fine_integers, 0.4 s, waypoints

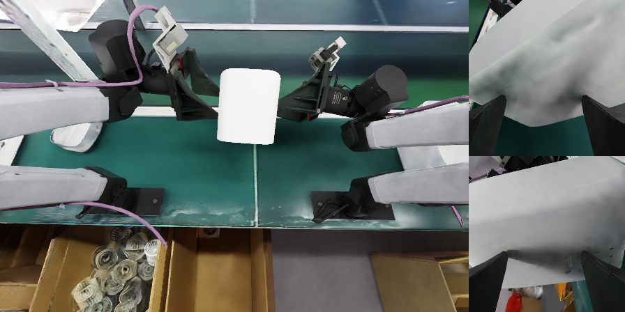R 190 -90 201, 17 98 7, 40 0 -92, 79. L 195 50 209, -8 -100 -5, -95 6 32, 81. Camera -87 2 567, 38 1 -92, 2 -100 -1
19047,-8986,20144,-15066,-1770,-4668,7919,19507,5014,20942,13416,-10473,8891,8109

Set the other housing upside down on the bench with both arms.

19858,-7527,20107,-14759,-5047,-7154,7968,19325,4392,20851,11172,-13955,11513,8036
